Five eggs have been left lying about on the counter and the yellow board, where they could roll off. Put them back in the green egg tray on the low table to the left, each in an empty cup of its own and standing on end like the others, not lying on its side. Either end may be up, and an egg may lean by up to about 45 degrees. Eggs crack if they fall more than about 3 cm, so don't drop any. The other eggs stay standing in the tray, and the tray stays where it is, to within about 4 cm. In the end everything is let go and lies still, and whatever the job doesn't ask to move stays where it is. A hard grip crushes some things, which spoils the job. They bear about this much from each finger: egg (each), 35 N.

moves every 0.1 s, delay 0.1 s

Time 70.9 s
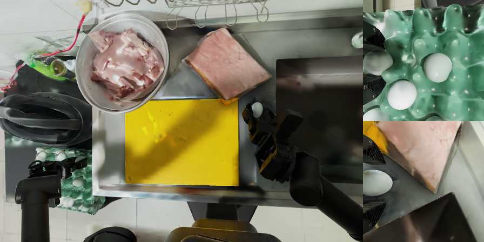C599 R530719259493578562591530473061e602666166 L345748205505599512400505506041e383639145

hold
R499500500500500501494 L500500500500501500520
R499500500500500501494 L500500500500501500520
R500500500500500500488 L500500500500500500517
R500500500500500500488 L500500499500500500507
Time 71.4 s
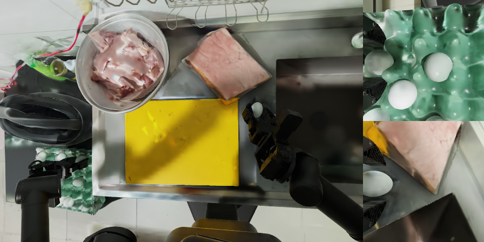C599 R530719259492578562591531473055e602666165 L345748205505599512400504507059e383639145

R500500500500500500488
R500500500500500500488
R500500500500500500488
R500500500500500500488
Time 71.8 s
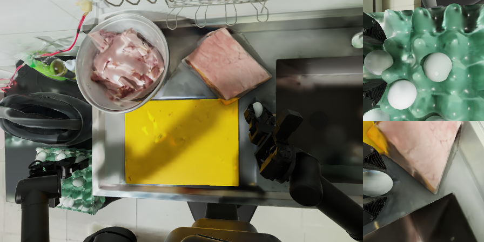C599 R530719259492578562591531473042e602666165 L345748205505599512400504507060e383639145

R500500500500500500488
R500500500500500500494
R500500500500500500494
R500488500500500500494 L500491500
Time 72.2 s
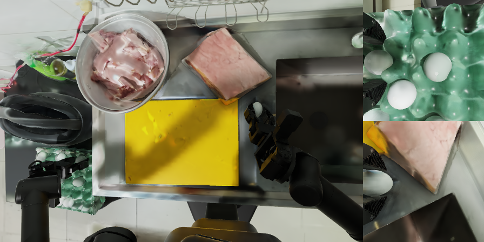C599 R530719259492578562591531473041e603666166 L345748205505599512400504507060e383639144

R500476500501499500504 L500481500
R499456503506494502500 L501467501501499499500
R501444504510490503500 L504458501501499497500
R502449503510491502500 L510461503502498496500
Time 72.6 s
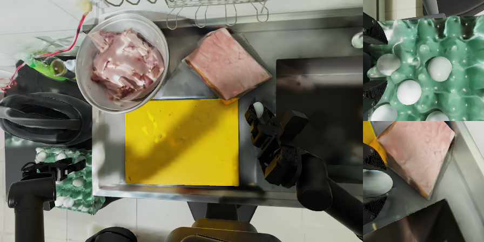C599 R529704259485573566592535482041e607662167 L346736205508599513400507506060e383635141

R501460500507492502500 L517468505502498494500
R500479500504495501500 L513484502501499496500
R502492502 L502495501
hold
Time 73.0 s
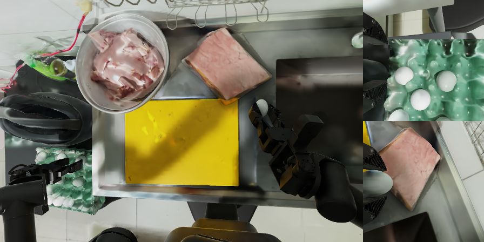C599 R529694260480569570592537490041e614655168 L350728206513598515401512505060e383632139

hold
hold
L501499499e500499499
L504494499501500498500e499493498
L510487499501501495500e497486496
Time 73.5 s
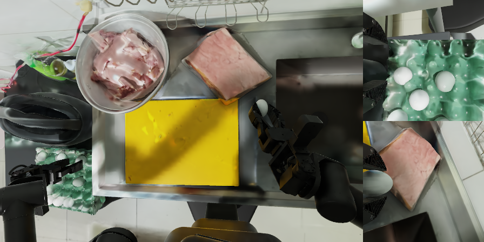C599 R529694260480569570592537491041e614655168 L352728206514598515401514505060e382630138

L514481499501502493500e495479496
L520475502502503491500e493473497
L525470503502503489500e493467497
L531465505502504488500e492464500
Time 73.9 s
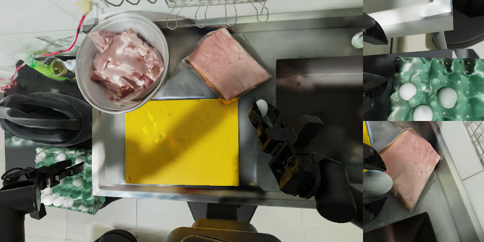C599 R529694260479569570592537491041e614655168 L361718206528594518404527508060e380620137

L536462508502505486500e492461503
L543460510502505485500e492461508
L548459512502506484500e493461511
L552459513501506483500e493463515
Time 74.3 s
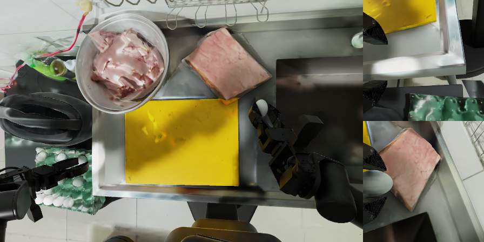C599 R529694260479569570592537491041e614655168 L379701211551584519414548515060e378605140

L554461514500505482500e493467519
L555462513500505482500e494471521
L553465512499505483500e495475522
L549469511498504484500e495479522
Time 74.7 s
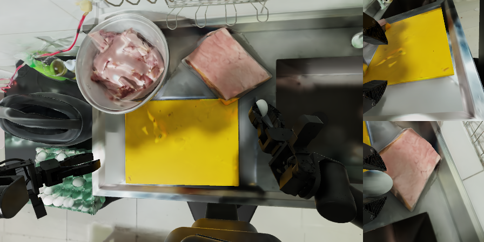C599 R529694260479569570592537491041e614655168 L399686217570570517429567520060e375594146

L544473509498503485500e496484520
L535478507499502488500e498488516
L526484505499501491500e498492512
L516490503499501494500e499495508
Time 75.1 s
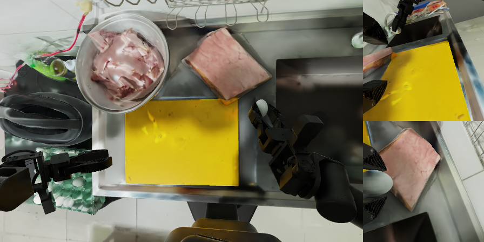C599 R529694260479569570592537491041e614655168 L417675221584553513445581520060e374588153

L507496501e499499504
hold
hold
hold
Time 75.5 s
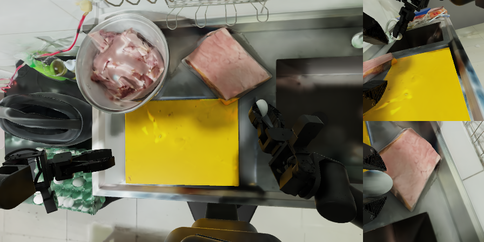C599 R529694260479569570592537491041e614656168 L419674221585552512447582520060e374587154

hold
R495498502501499501500e498502501
R481494507505495502500e494508506
R460487514510489504500e487515513
R439481516514483506500e480521520
R420473514518478507500e474525529
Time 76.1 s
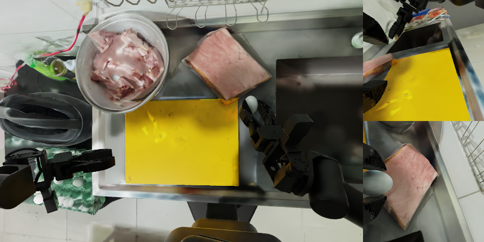C599 R514688264465557574590542510041e609660174 L419674221585551512447583520060e374587154

R404468504520473506500e468525537
R393465491523468504500e463522545
R388465475524464501500e460516552
R390472458525461497500e458510556
